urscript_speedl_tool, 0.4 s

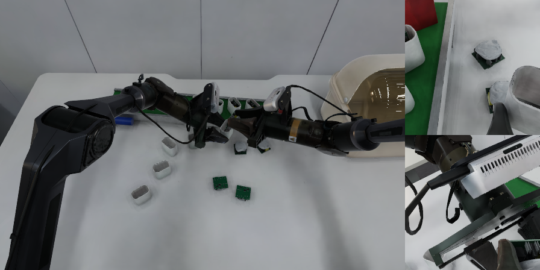R 85 505 410, -87 24 44, 49 27 83, 38. L 58 584 426, 81 58 -8, -7 -4 -100, 47. Camera 677, 0 82 58, 100 0 0

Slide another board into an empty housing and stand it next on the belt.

speedl(in_tool([-0.005, 0.005, 0.013, 0.01, -0.01, 0.00]), a=5) # right
rq_move(254) # right
speedl(in_tool([0.001, 0.000, 0.000, 0.00, 0.00, 0.00]), a=5) # left
rq_move(250) # left
